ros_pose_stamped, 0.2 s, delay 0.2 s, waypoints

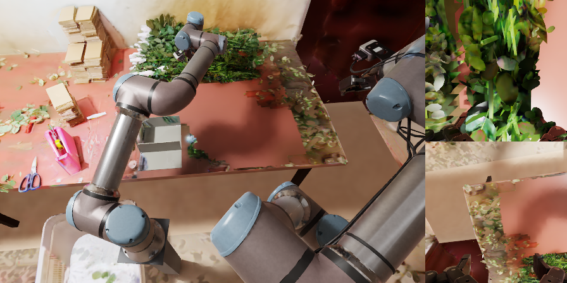R 367 -360 434, 48 -1 -88, 1 100 0, 87. L 872 227 54, -2 18 -98, -99 -14 0, 88. Camera -180 42 960, 55 3 -83, 5 -100 0
right_pose: {position: {x: 0.3674, y: -0.3600, z: 0.4342}, orientation: {x: 0.007, y: 0.969, z: -0.002, w: 0.248}}
right_gripper: {position: 0.0869}
left_pose: {position: {x: 0.8721, y: 0.2273, z: 0.0540}, orientation: {x: -0.752, y: 0.653, z: 0.067, w: 0.059}}
left_gripper: {position: 0.0876}

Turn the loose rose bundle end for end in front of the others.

left_pose: {position: {x: 0.8411, y: 0.2223, z: 0.1403}, orientation: {x: -0.756, y: 0.649, z: 0.067, w: 0.060}}
